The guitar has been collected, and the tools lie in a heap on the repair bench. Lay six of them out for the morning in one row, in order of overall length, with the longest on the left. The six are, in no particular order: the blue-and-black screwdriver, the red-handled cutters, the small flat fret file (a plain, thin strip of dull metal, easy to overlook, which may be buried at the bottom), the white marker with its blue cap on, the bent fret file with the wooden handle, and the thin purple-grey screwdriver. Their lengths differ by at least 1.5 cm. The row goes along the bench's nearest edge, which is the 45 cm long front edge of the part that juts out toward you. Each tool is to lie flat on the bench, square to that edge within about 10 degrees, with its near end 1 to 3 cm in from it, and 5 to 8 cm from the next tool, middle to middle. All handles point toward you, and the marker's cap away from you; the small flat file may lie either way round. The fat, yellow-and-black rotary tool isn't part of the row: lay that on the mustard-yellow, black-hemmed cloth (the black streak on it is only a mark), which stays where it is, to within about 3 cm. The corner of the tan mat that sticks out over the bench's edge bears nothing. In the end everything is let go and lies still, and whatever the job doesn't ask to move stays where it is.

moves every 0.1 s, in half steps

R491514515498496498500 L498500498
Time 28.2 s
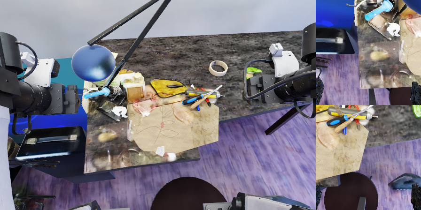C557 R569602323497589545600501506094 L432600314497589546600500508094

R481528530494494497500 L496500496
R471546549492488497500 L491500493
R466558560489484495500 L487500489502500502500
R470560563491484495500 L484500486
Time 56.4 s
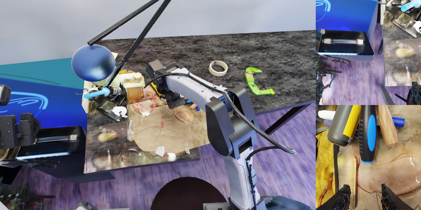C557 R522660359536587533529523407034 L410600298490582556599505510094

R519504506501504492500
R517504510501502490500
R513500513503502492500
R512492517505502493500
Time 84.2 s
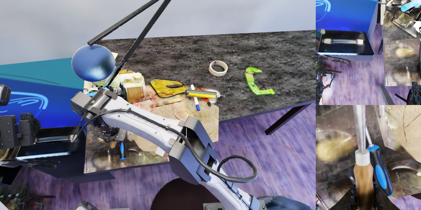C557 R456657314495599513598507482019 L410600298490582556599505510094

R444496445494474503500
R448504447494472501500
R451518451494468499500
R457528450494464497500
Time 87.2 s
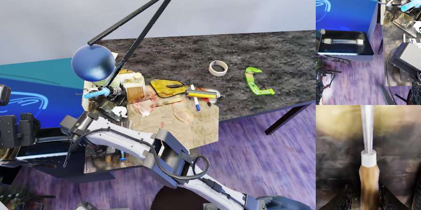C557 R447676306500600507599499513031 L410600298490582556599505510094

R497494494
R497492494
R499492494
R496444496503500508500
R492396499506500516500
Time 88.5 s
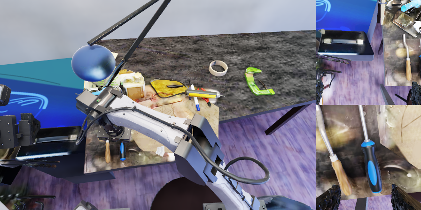C557 R462656314494599509599507493054 L410600298490582556599505510094

R560452554504536518500
R538452538506526517500
R540452538506526517500
R546454540504528516500
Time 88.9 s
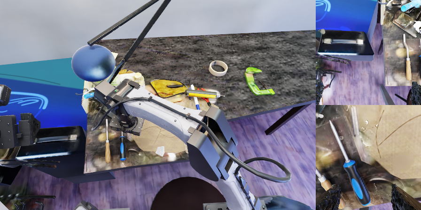C557 R471656321492599509597509479054 L410600298490582556599505510094

R561454546503532514500
R548454541503526514500
R550454541505526514500
R552456539505526514500
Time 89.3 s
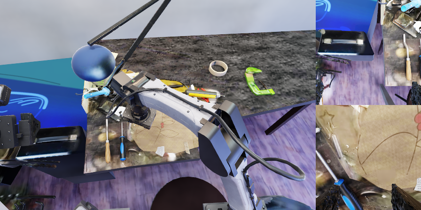C557 R481656328492599509594511466054 L410600298490582556599505510094

R563458542503530512500
R550456537505526512500
R552456539505528512500
R554458537503528512500
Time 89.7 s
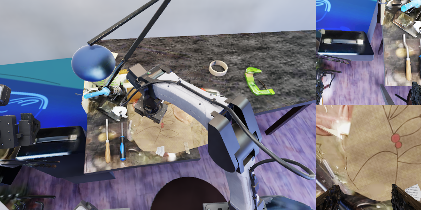C557 R490656334492599509588511454054 L410600298490582556599505510094

R565458544503532512500
R554458537505526510500
R554462537503526508500
R554464537503526508500
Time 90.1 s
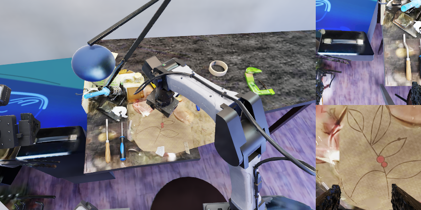C557 R500656341492599509581512443054 L410600298490582556599505510094

R563468544501530506500
R554470537501526506500
R554472539501526506500
R554476539498526504500
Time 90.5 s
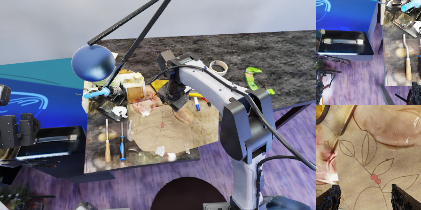C557 R510655348492599510573513433054 L410600298490582556599505510094

R563478546496530504500
R554484537496526502500
R557490530492526503500
R559490526490528503500
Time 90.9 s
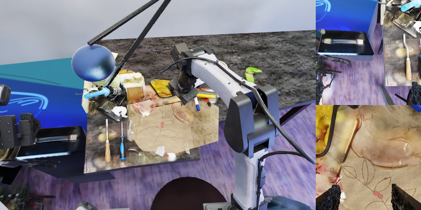C557 R520655355492599511563514424054 L410600298490582556599505510094

R568486537492532503500
R555486527494526503500
R557486524492528503500
R557486524492532503500
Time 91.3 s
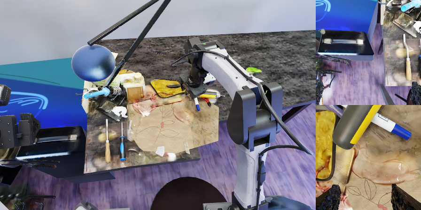C557 R529654362492599511552513416054 L410600298490582556599505510094

R551486525492532503500
R561488526490538503500
R565490526488544505500
R563490526488550505500
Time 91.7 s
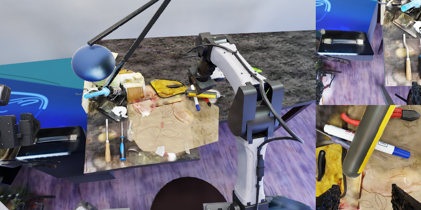C557 R539654369493599511536513408055 L410600298490582556599505510094

R560490520488552505500
R552490513488554505500
R543490510487554507500
R535500505486550505500
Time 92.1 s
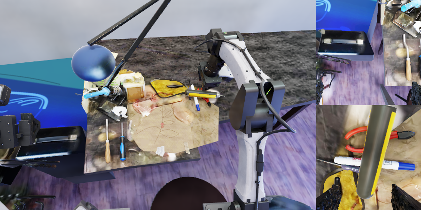C557 R548654375493599511513512402055 L410600298490582556599505510094

R528510499484544506500
R517522486484530504500
R507522485486518503500
R502516484488510501500
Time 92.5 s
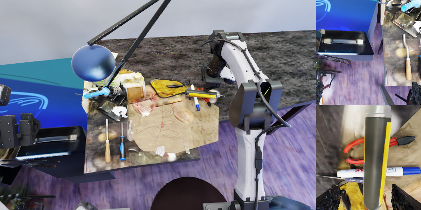C557 R550658375493599508500508400055 L410600298490582556599505510094

R502518484488508501500
R502522484488506501500
R502522484488504501500
R502522484488504501500
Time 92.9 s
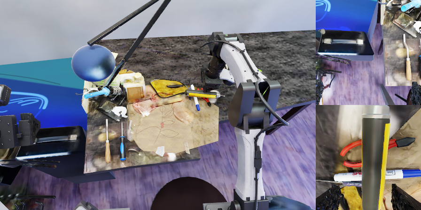C557 R550660375493600506499506400055 L410600298490582556599505510094

R502522484488504501500
R502518484490504501500
R503512486492504501500
R501506488492504501500
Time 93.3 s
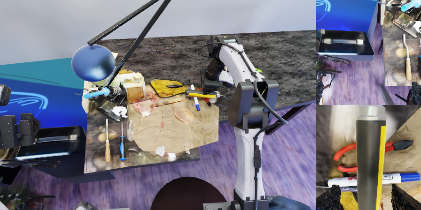C557 R550662374493600503499503400055 L410600298490582556599505510094

R501502492494504501500
R501500492
R501498492
R501494492
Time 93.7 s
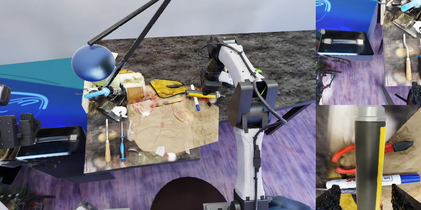C557 R550663374494600503499503400055 L410600298490582556599505510094

R501494494
R501494494
R501494494
R501494492
R501494494
R501494492
R501494492
R501494492
R501494492
R501494492
R501494492
R501494492
R501494492
R501496494
R502498496
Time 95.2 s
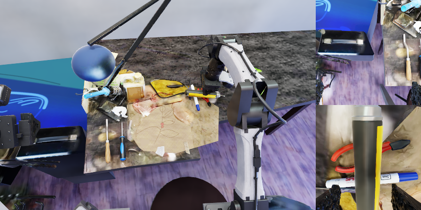C557 R550663373493600502498502400055 L410600298490582556599505510094

hold
hold
hold
R502494498502498504500
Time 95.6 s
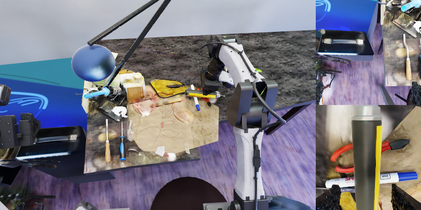C557 R550663373493600501498501400055 L410600298490582556599505510094

R502488500507498505500
R502488500507496505500
R502482504511496505500
R499468512517494506500
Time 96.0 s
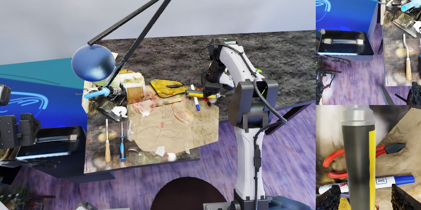C557 R551665371491600498497498400055 L410600298490582556599505510094

R497472512519494504500
R497470514519494504500
R498464518518494502500
R496466521518494502500
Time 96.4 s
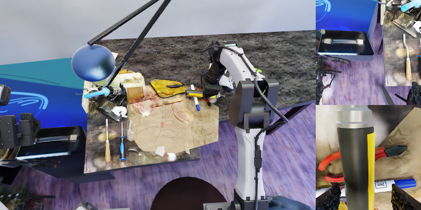C557 R551667371490599499497498400055 L410600298490582556599505510094

R498472518518494502500
R498474516516494500500
R495478513514494501500
R495476513514494501500
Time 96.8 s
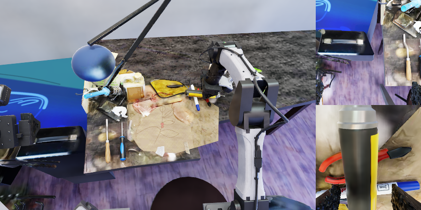C557 R551668372490599500497499400055 L410600298490582556599505510094

R493482511512496501500
R493486509510496501500
R491488509510496501500
R489492509510496501500
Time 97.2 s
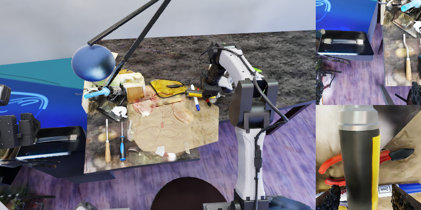C557 R551669372490599500497500400055 L410600298490582556599505510094

R489494507508496501500
R491494507508494501500
R493498507508496501500
R495504507506496499500
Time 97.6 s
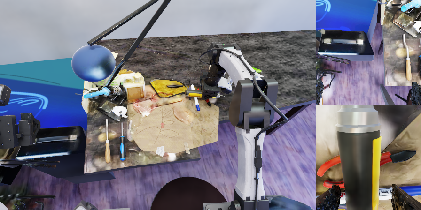C557 R551671372489599500497499400055 L410600298490582556599505510094

R494508505506494499500
R495508507506494499500
R496514504504494500500
R496512504504494500500
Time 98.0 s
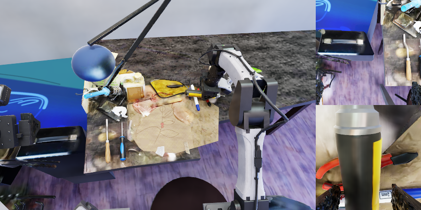C557 R551671372489599500497500400055 L410600298490582556599505510094

R496512504504494500500
R496512502504494500500
R496510502502494500460
R496510502502494500460
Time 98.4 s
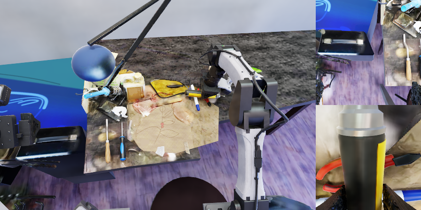C557 R551672372489599501497500400036 L410600298490582556599505510094

R496508502502494500464
R496508500502494500467
R496508500502494500467
R496508500502494500467
R496508500
R496508500
R496506500
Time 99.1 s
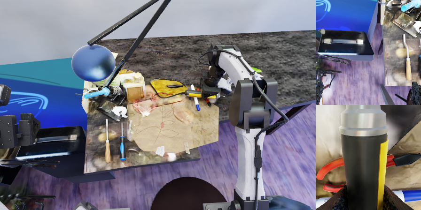C557 R551672372489599501498501400034 L410600298490582556599505510094

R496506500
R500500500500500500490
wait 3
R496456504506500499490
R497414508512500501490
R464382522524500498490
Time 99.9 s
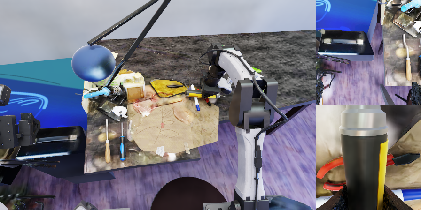C557 R551671373489599501498501400034 L410600298490582556599505510094

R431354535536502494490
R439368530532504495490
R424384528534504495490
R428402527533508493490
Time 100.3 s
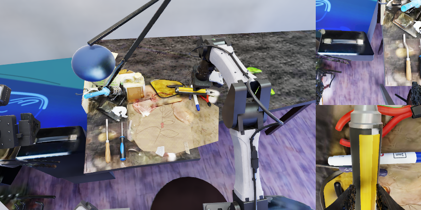C557 R539662376490599509501510400012 L410600298490582556599505510094

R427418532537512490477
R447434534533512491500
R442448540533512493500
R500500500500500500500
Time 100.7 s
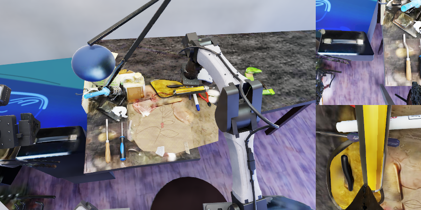C557 R528660378493598518501518402000 L410600298490582556599505510094

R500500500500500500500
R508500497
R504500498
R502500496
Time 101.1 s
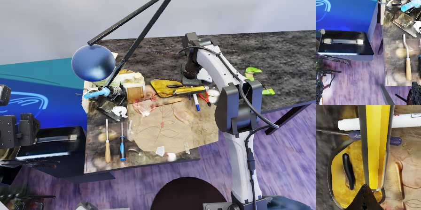C557 R528660378493598518501518402000 L410600298490582556599505510094

R502498496
R503498492496502482540
R503494488495502468540
R509496489494504458540
R508496483495504454516
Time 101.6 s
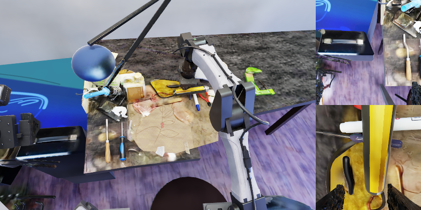C557 R527660379502599517504517401050 L410600298490582556599505510094

R514500480494506464509
R524504481495508472500
R527504489498508480500
R524506496498508484500
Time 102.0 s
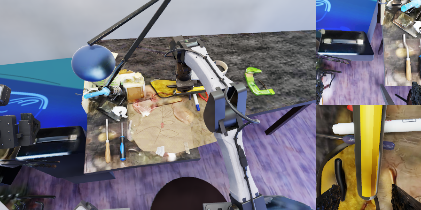C557 R527662377512598514506514401055 L410600298490582556599505510094

R520508496499506486500
R518504496501506490500
R516494500505506491500
R521488504507506493500
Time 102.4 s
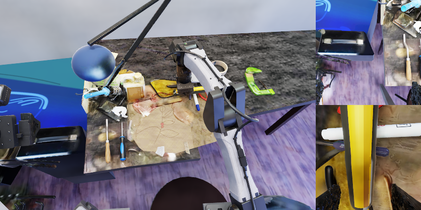C557 R528666375514598511506510401055 L410600298490582556599505510094

R520470516514504495500
R518460520518504496500
R520458522518504496500
R524460522516504496500
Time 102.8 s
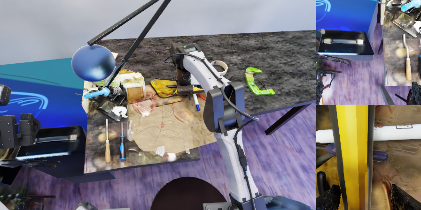C557 R529669375515598510505509401055 L410600298490582556599505510094

R525456526518504496500
R522460522516504496500
R518466518514502497500
R516466516512502497500
